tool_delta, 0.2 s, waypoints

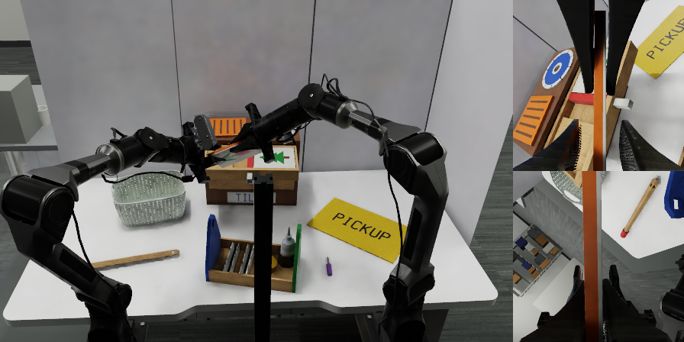R -47 531 944, -80 58 14, 31 61 -73, 8. L -91 551 942, 63 45 64, 30 61 -73, 29. Camera 870, 0 54 84, 100 0 0

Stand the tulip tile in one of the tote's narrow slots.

R500500500500500500492 L500500490500500500501
